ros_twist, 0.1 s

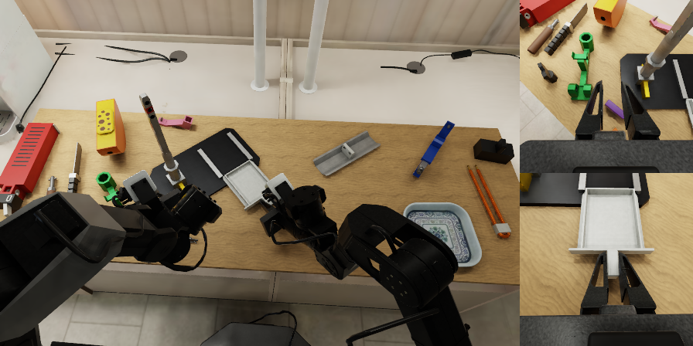R 409 5 58, 65 56 -51, 66 -75 0, 12. L 347 240 158, 65 57 -50, 66 -75 0, 20. Camera 40 -6 774, 53 4 -85, 7 -100 0

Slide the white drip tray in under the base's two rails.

right_twist: {linear: {x: 0.001, y: 0.016, z: 0.000}, angular: {x: 0.00, y: 0.00, z: 0.00}}
right_gripper: {position: 0.000}
left_twist: {linear: {x: 0.000, y: 0.000, z: 0.000}, angular: {x: 0.00, y: 0.00, z: 0.00}}
left_gripper: {position: 0.021}
